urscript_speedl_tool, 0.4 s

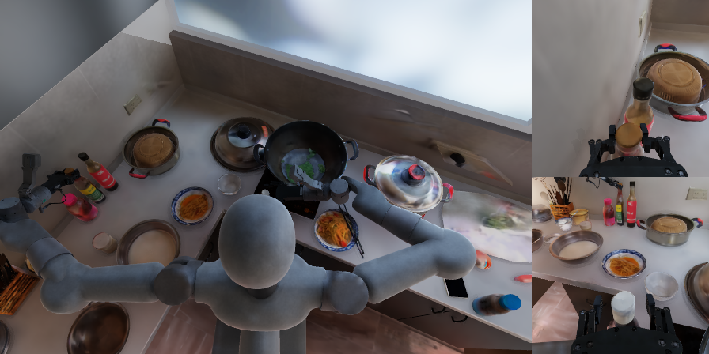R 13 907 467, -95 29 12, 12 0 99, 58. L -741 915 561, 9 46 88, 99 1 -10, 33. Camera 1145, 1 86 51, 100 -1 0

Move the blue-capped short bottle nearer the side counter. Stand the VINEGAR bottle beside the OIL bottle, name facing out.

speedl(in_tool([0.000, -0.001, -0.001, 0.00, 0.00, 0.00]), a=5) # right
rq_move(42) # right
speedl(in_tool([0.003, -0.001, 0.000, -0.01, 0.01, -0.01]), a=5) # left
rq_move(73) # left
